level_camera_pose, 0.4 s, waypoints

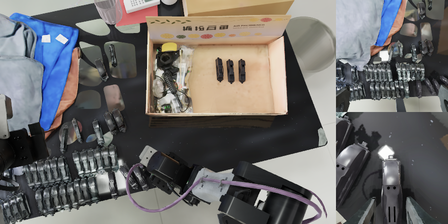R -28 980 102, -42 87 25, 52 0 85, 31. L -303 641 127, -9 88 47, 98 -1 21, 90. Camera 1005, 0 96 27, 100 0 0
R493745276458587525552500585031 L424660282491588547598499521090

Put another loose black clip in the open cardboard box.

R493747276459588525552500586020
